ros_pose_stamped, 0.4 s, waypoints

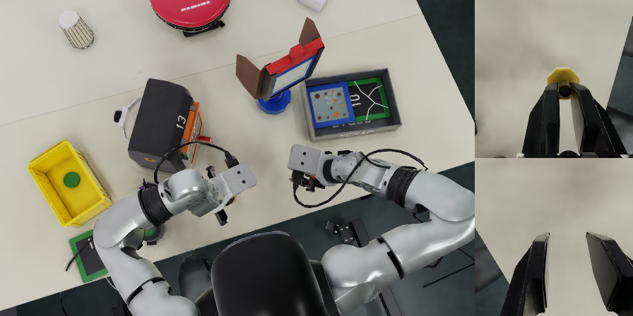R 221 -152 74, 29 51 -81, 86 -50 0, 29. L 211 2 83, 5 -33 -94, -98 -21 2, 9. Camera 81 20 955, 23 -7 -97, -28 -96 0
right_pose: {position: {x: 0.2211, y: -0.1518, z: 0.0740}, orientation: {x: -0.824, y: -0.474, z: -0.269, w: 0.157}}
right_gripper: {position: 0.0290}
left_pose: {position: {x: 0.2106, y: 0.0017, z: 0.0832}, orientation: {x: 0.767, y: -0.620, z: 0.123, w: 0.114}}
left_gripper: {position: 0.0095}

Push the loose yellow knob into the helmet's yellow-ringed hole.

right_pose: {position: {x: 0.2216, y: -0.1512, z: 0.0750}, orientation: {x: -0.825, y: -0.472, z: -0.269, w: 0.156}}
right_gripper: {position: 0.0284}
left_pose: {position: {x: 0.2200, y: -0.0134, z: 0.0556}, orientation: {x: 0.779, y: -0.607, z: 0.125, w: 0.097}}
left_gripper: {position: 0.0000}
